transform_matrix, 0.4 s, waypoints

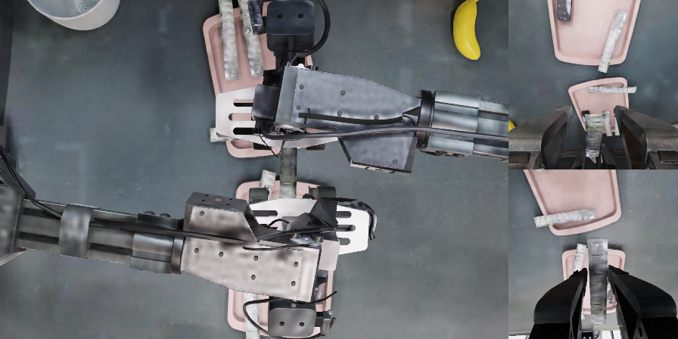R 67 -28 173, 0 -1 -100, -1 -100 1, 19. L -6 -29 165, 27 3 -96, -2 100 3, 46. Camera -8 -11 854, 5 3 -100, 2 -100 -3
right matrix: 1.000 -0.006 0.004 0.067 -0.006 -1.000 -0.014 -0.028 0.004 0.014 -1.000 0.173; gripper: 0.019
left matrix: -0.964 -0.017 0.266 -0.006 -0.009 0.999 0.032 -0.029 -0.267 0.028 -0.963 0.165; gripper: 0.046

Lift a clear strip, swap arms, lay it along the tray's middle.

right matrix: 1.000 -0.010 0.008 0.068 -0.010 -1.000 -0.005 -0.028 0.008 0.005 -1.000 0.176; gripper: 0.006
left matrix: -0.964 -0.011 0.267 0.009 -0.009 1.000 0.009 -0.028 -0.267 0.006 -0.964 0.175
